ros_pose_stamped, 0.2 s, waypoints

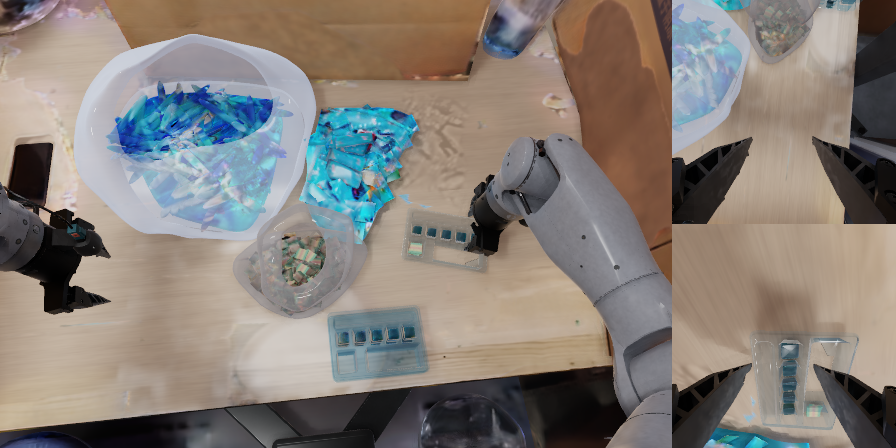R 425 -314 25, 6 16 -98, -96 29 -1, 70. L 349 293 163, 2 -23 -97, -100 -9 1, 70. Camera 94 -31 848, 41 -4 -91, -10 -99 0
right_pose: {position: {x: 0.4252, y: -0.3145, z: 0.0251}, orientation: {x: -0.592, y: 0.801, z: 0.049, w: 0.072}}
right_gripper: {position: 0.0696}
left_pose: {position: {x: 0.3490, y: 0.2932, z: 0.1627}, orientation: {x: 0.734, y: -0.669, z: 0.085, w: 0.081}}
left_gripper: {position: 0.0698}

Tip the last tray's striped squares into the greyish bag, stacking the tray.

right_pose: {position: {x: 0.4248, y: -0.3148, z: 0.0242}, orientation: {x: -0.594, y: 0.800, z: 0.048, w: 0.071}}
right_gripper: {position: 0.0570}
left_pose: {position: {x: 0.3485, y: 0.2929, z: 0.1626}, orientation: {x: 0.735, y: -0.668, z: 0.082, w: 0.077}}
left_gripper: {position: 0.0704}
